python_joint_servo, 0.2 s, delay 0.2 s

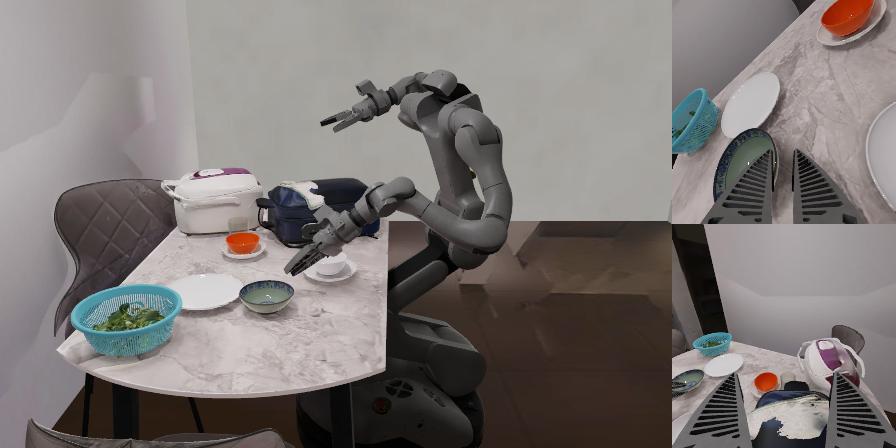R joints -121 -8 139 -168 141 -69 -1, 264 -319 403, 94 3 -35, 2 -100 -2, 119. L joints 72 40 21 -142 27 65 -43, 541 138 81, 71 -26 -65, -67 -52 -52, 27. Camera 964 1688 810, -32 -88 -34, -94 34 0
right.servo_j([-2.107, -0.145, 2.431, -2.927, 2.464, -1.207, -0.014])
right.gripper.move(0.119)
left.servo_j([1.255, 0.692, 0.358, -2.473, 0.471, 1.133, -0.754])
left.gripper.move(0.027)

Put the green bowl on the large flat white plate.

left.servo_j([1.297, 0.686, 0.316, -2.471, 0.469, 1.113, -0.733])
left.gripper.move(0.028)
